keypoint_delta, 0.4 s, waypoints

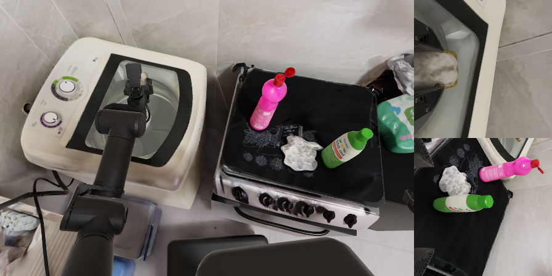R 494 507 119, -32 60 73, 92 1 40, 108. L -276 727 576, -20 49 85, 98 14 15, 55. Camera 735, 0 92 40, 100 0 0

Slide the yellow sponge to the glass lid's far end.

L501500502490499498510501502
